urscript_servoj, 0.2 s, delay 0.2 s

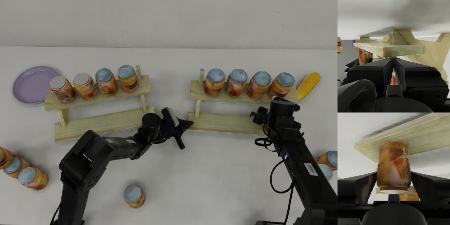R joints -3 83 55 -19 18 18, 386 -379 103, 60 -33 -72, 48 88 -1, 64. L joints -36 123 60 47 27 9, 388 -81 52, 42 -87 -27, 90 43 1, 0. Camera -10 -17 892, 47 2 -88, 2 -100 -1
servoj([-0.0510, 1.4525, 0.9616, -0.3381, 0.3147, 0.3157]) # right
rq_move(69) # right
servoj([-0.6273, 2.1510, 1.0393, 0.8219, 0.4775, 0.1535]) # left
rq_move(255) # left

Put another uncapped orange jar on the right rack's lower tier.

servoj([-0.0497, 1.4509, 0.9574, -0.3359, 0.3156, 0.3167]) # right
rq_move(30) # right
servoj([-0.6296, 2.1599, 1.0302, 0.8063, 0.4650, 0.1561]) # left
